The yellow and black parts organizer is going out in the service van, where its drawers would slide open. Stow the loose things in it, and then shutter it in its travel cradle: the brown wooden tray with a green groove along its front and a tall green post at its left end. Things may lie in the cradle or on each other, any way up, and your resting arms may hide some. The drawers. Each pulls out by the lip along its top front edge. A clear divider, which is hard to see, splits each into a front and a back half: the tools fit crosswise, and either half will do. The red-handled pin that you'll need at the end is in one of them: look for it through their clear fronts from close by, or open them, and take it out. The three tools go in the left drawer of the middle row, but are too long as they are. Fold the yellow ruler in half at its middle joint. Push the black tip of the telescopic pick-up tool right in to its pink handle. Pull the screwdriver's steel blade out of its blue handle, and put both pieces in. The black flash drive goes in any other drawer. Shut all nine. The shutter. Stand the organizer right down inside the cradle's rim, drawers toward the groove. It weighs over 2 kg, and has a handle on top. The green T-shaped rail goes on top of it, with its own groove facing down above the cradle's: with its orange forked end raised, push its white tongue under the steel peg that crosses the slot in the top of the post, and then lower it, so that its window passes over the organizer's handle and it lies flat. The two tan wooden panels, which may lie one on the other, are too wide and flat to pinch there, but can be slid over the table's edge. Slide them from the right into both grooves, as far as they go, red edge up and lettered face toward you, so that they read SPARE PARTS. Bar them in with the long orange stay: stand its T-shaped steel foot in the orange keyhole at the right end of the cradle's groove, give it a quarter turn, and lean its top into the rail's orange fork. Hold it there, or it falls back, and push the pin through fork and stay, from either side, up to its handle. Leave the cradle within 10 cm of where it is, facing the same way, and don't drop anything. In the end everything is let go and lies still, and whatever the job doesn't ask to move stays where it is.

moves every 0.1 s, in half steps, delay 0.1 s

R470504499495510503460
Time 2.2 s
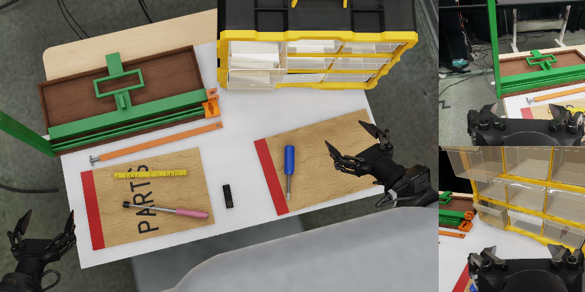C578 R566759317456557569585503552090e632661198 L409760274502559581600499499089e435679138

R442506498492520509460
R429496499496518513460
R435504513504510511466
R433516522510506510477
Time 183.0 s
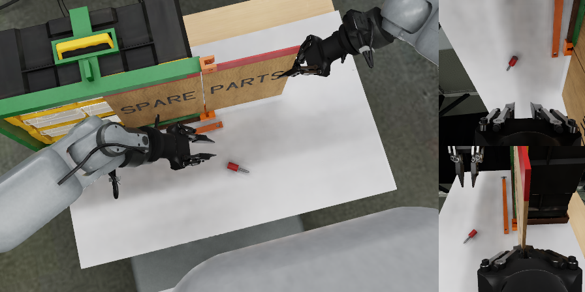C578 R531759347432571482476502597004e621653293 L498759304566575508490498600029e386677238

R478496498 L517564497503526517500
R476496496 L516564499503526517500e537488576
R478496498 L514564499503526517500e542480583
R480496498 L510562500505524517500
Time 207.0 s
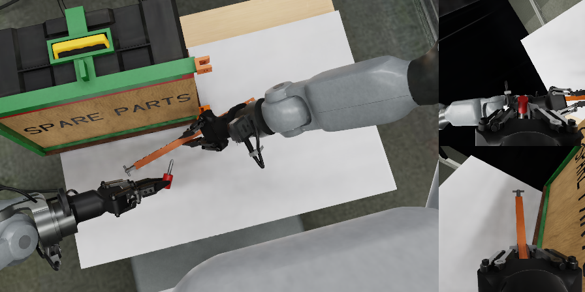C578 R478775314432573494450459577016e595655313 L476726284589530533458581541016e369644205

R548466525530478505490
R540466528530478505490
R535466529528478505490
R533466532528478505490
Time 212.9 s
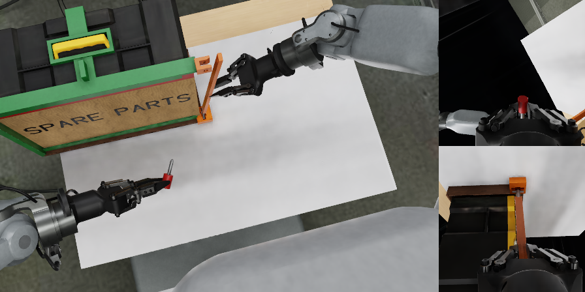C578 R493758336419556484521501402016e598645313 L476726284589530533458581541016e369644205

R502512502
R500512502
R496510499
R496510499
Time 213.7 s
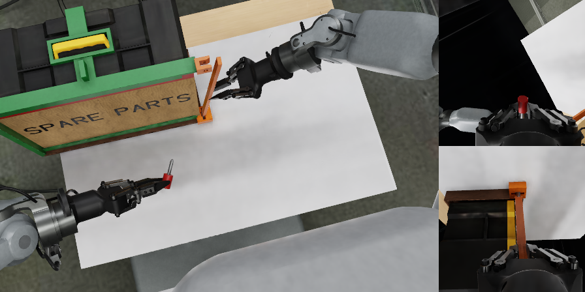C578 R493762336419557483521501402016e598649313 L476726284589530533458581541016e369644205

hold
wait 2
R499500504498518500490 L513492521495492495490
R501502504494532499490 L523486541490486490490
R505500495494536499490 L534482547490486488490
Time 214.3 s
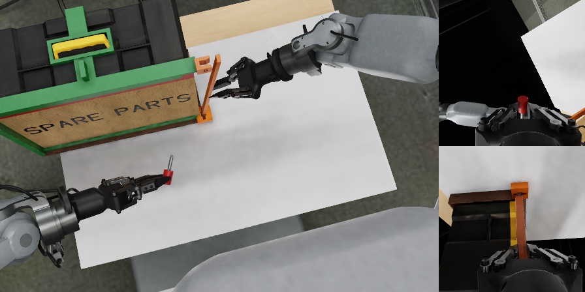C578 R493762337419557488516501401016e599650312 L476726286589530536457582538016e369645206

R505498495494538499490 L534484549490484490490
R503498494494538501490 L534482549488484490490
R503500494494538501490 L534480547488484488490
R503500494494538499490 L534482549490484488490
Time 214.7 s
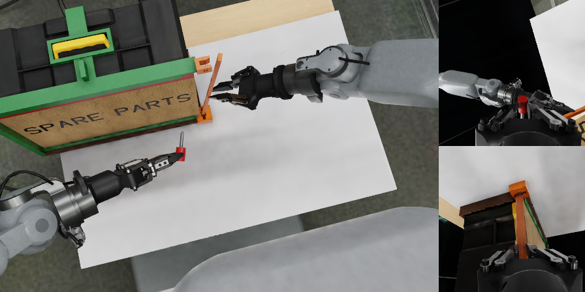C578 R493762337419557511484496401016e608649306 L483722298586526545461589523016e369649213

R501498494494536499490 L534484547490486490490
R501498492494536499490 L534482547490486490490
R501498492494538499490 L534480549490484488490e511532526
R499500492494534499490e498506500 L533482545490484488490e512532524
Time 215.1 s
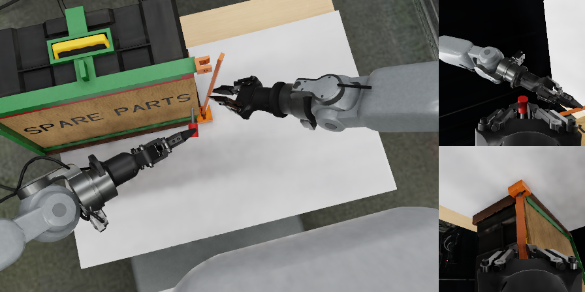C578 R493762338425559531458493410016e612650303 L489718309581523553466593512016e371653220

R499500492496528499490e491506504 L528484538490488490490
R497500493496522499490 L523488529493492493490
R497500493496518499490 L518490526495492495490
R497502493498514500490 L515494521495492495490
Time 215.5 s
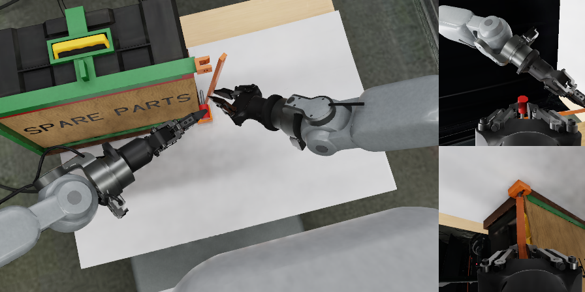C578 R494762338433560544440491420016e611652303 L493716317578522559471596503016e373658225

R497502493498512500490 L513492517497494495490
R497502493498510500490 L512496512
R497500495498508500490 L510496510496498497490
R497500495498508500490 L508496512496496497490
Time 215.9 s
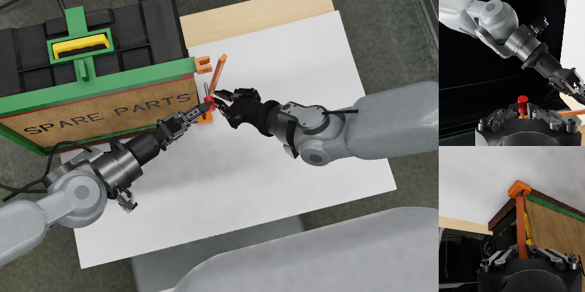C578 R493762337437560549434491426016e610653304 L495715320576521561474596500016e374659227

R497500495498508500490 L508496514498496498490
R497502495 L507498507
R497502495498516500490 L504500503
R499500496496530499490
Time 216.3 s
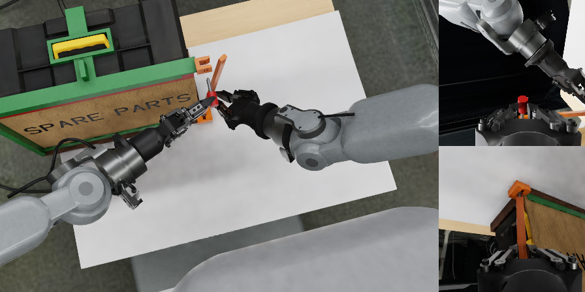C578 R494762337441561553428490431016e609655304 L497714322575521562475597497016e375660229

R495500493494536499490
R495500493494536499490
R493500493494536501490
R493500493496536501490
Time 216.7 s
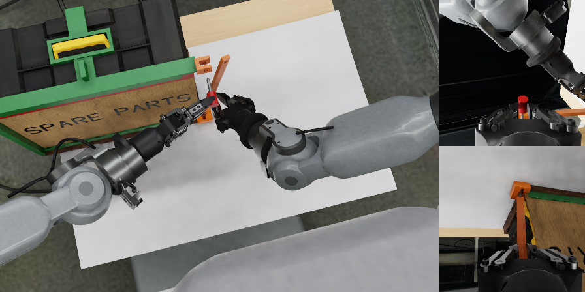C578 R494762338455563563414489449016e604661306 L497714322575521562475597497016e375660229

R491500494496536499490
R491500494494536499490
R491500496496520499490
R491500496e491516496
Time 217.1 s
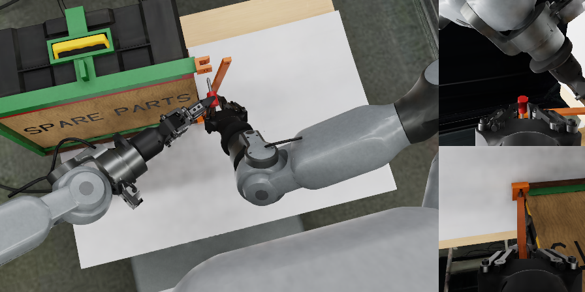C578 R494762337475566571404488476016e594670307 L497714322575521563475597497016e375660229

R496500499e503508494
hold
hold
hold
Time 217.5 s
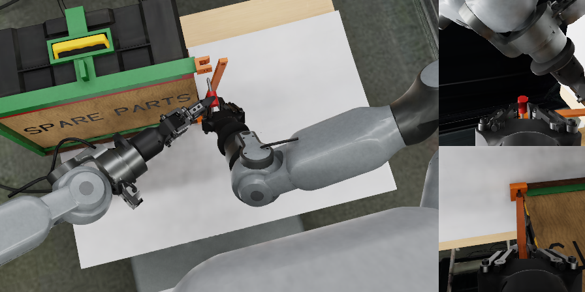C578 R493762337475566571403488478016e593671307 L497714322575521563475597497016e375660229

R494498499501498496490 L500500502
R490498500501496492490 L497500506
R486498499501498492490 L497500508
R488498500503500494490e486516498 L499500508
R486498498503498494490e487518496 L499498508
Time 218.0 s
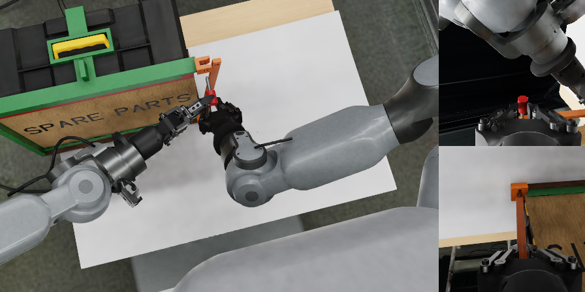C578 R492762337478567571403493476016e590672308 L496714323575521563475597497016e375661229

R489500496501500494490 L499498508
R486498498501500492490 L499498504
R487498496501500492490
R490498498
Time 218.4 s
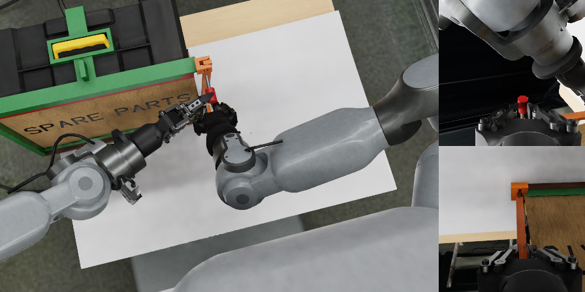C578 R490762337481567572403498476016e587674308 L496715324575521563475597497016e375661230

R494498499
R496498501
R496498499
R496498499
R496498499
R496498499
R496498499
R496498499
R496498499
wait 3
L499498506
L498498512
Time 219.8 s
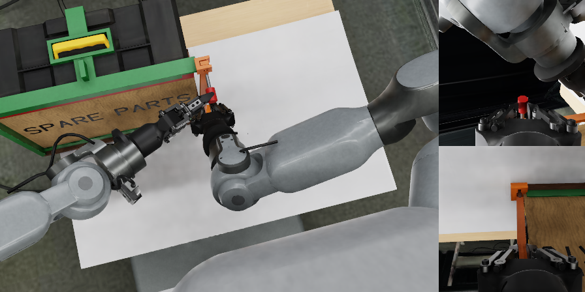C578 R490762336482567572403500476016e585675309 L496714324575521562475597497016e375661230

L497500518
L496500520
L496500522
L494498521
